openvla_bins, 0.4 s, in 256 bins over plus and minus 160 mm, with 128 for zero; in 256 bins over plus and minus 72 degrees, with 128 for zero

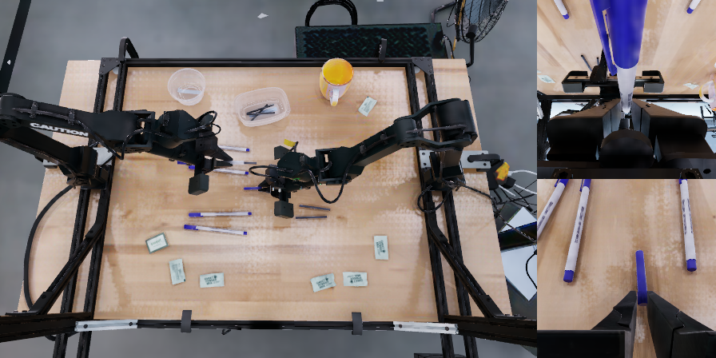R -15 22 986, -75 20 63, 0 -95 31, 7. L -96 -40 874, 76 21 61, 1 -95 31, 8. Camera 972, -1 -31 -95

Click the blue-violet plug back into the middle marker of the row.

128 128 128 128 128 128 0 128 128 128 128 128 128 0
